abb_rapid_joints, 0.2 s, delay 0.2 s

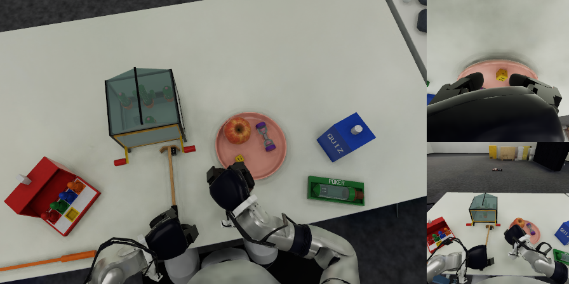R joints -15 -33 57 -25 -97 19 37, 293 -62 68, 39 -31 -86, 63 77 1, 36, tips -20 61 131, -21 103 125, -47 35 52. L joints 4 60 -33 -25 81 -36 17, 203 104 24, 34 -5 -94, -11 -99 1, 15, tips 20 75 129, 16 92 128, 49 36 55. Camera 181 6 755, 30 -5 -95, -18 -98 0
T_ROB_R: MoveAbsJ [-14.7,-33.1,57.5,-24.5,-97.4,18.8,37.2], vmax, fine, tool0;
T_ROB_R: g_MoveTo 36.4;
T_ROB_R: Set_thumb [-20.0,61.1,131.3];
T_ROB_R: Set_index [-21.2,103.4,125.1];
T_ROB_R: Set_middle [-47.4,34.8,52.2];
T_ROB_L: MoveAbsJ [3.8,59.9,-32.8,-24.9,81.3,-35.7,17.1], vmax, fine, tool0;
T_ROB_L: g_MoveTo 14.6;
T_ROB_L: Set_thumb [19.8,75.1,129.1];
T_ROB_L: Set_index [15.5,91.9,127.8];
T_ROB_L: Set_middle [49.1,36.2,55.3];

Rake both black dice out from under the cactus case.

T_ROB_R: g_MoveTo 42.5;
T_ROB_R: Set_thumb [-20.0,61.2,131.3];
T_ROB_R: Set_index [-21.2,103.3,125.1];
T_ROB_L: MoveAbsJ [14.6,67.5,-30.2,-32.4,85.3,-32.4,22.8], vmax, fine, tool0;
T_ROB_L: g_MoveTo 0.0;
T_ROB_L: Set_index [15.6,92.0,127.9];
T_ROB_L: Set_middle [49.1,36.2,55.2];
